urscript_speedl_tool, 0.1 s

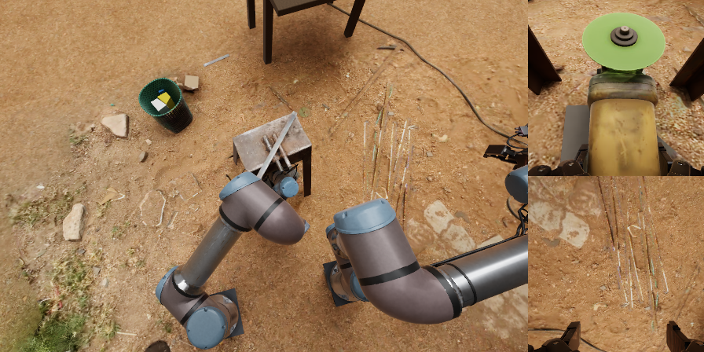R 714 767 307, 13 92 38, -90 -6 44, 88. L 33 1302 472, -23 80 56, 90 -4 43, 68. Camera 930, 0 95 32, 100 0 0

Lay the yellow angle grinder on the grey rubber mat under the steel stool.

speedl(in_tool([0.000, 0.000, 0.000, 0.00, 0.00, 0.00]), a=5) # right
rq_move(0) # right
speedl(in_tool([-0.005, 0.001, 0.005, 0.00, 0.00, 0.00]), a=5) # left
rq_move(174) # left
